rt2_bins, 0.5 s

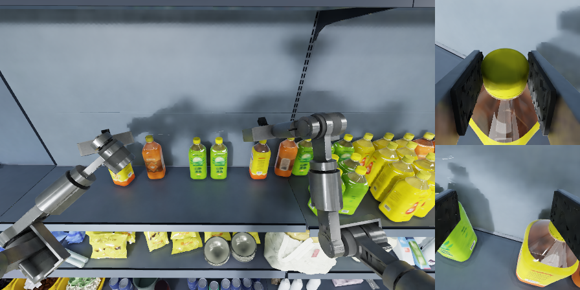R 720 -161 265, 82 22 -53, 27 -96 0, 65. L 728 432 212, 75 41 -53, 48 -88 0, 30. Base. Head 0 34. Camera 57 0 653, 83 -2 -56, -2 -100 0

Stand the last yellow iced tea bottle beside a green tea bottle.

0 118 29 132 129 128 88 77 125 129 145 127 132 130 255 128 128 128 128 128
